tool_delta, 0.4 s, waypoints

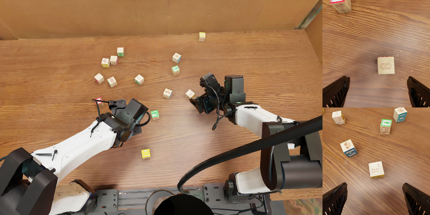R 158 738 390, -48 68 56, 80 8 59, 77. L -142 746 266, -18 89 41, 96 7 27, 76. Camera 815, 1 91 42, 100 -1 0

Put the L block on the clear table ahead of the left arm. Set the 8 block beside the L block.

R513507514502495488499 L505514507496495494499
